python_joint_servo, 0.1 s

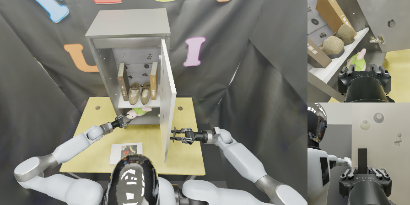R joints -32 -6 -15 118 98 16 -70, 290 -144 525, 0 99 17, 100 0 0, 30. L joints -14 -12 71 -111 -47 2 8, 558 150 291, 67 -65 -37, -73 -47 -49, 47. Camera -71 -62 1250, 63 2 -78, 0 -100 -2
right.servo_j([-0.559, -0.110, -0.262, 2.060, 1.710, 0.271, -1.216])
right.gripper.move(0.030)
left.servo_j([-0.239, -0.215, 1.231, -1.944, -0.816, 0.032, 0.143])
left.gripper.move(0.047)

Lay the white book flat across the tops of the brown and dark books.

right.gripper.move(0.000)
left.servo_j([-0.249, -0.256, 1.238, -1.864, -0.784, 0.063, 0.292])
left.gripper.move(0.032)
